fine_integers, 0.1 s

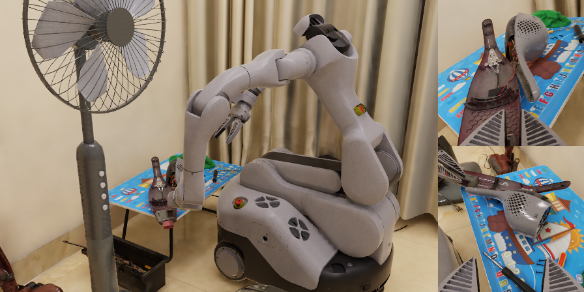R 457 -74 198, 21 64 -74, 95 -30 0, 79. L 395 316 65, 70 -54 -48, -69 -70 -22, 17. Camera -689 1515 875, 56 -76 -34, -81 -59 0
45722,-7435,19775,-20938,-15317,-8083,7915,39539,31600,6502,22799,-11089,14757,1654

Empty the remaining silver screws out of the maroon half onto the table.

45714,-7440,19765,-20945,-15308,-8070,8046,38937,31279,6427,22784,-11355,14803,1810
